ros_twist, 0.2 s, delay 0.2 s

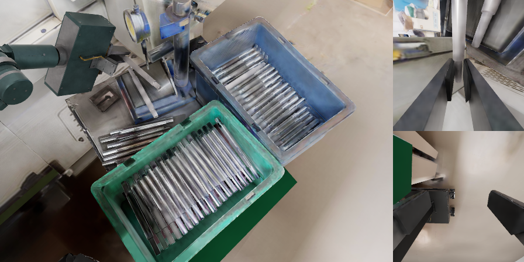R 426 -415 173, -1 1 -100, 3 -100 -1, 80. L 633 275 74, 73 -21 -65, -63 19 -76, 11. Camera 289 -81 668, 39 19 -90, 46 -89 1

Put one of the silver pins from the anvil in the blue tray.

right_twist: {linear: {x: 0.000, y: 0.000, z: 0.000}, angular: {x: 0.00, y: 0.00, z: 0.00}}
right_gripper: {position: 0.080}
left_twist: {linear: {x: -0.060, y: -0.027, z: 0.029}, angular: {x: 0.12, y: 0.13, z: -0.33}}
left_gripper: {position: 0.000}
